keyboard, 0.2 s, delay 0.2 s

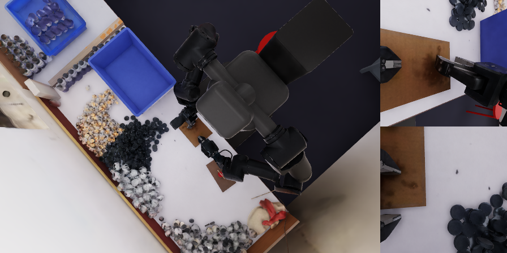R -26 1398 94, -22 94 -27, -64 7 76, 61. L 60 1396 -5, -49 66 57, 76 1 64, 0. Camera 1418, 0 100 5, 100 0 0

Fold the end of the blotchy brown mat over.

R> f5 x1
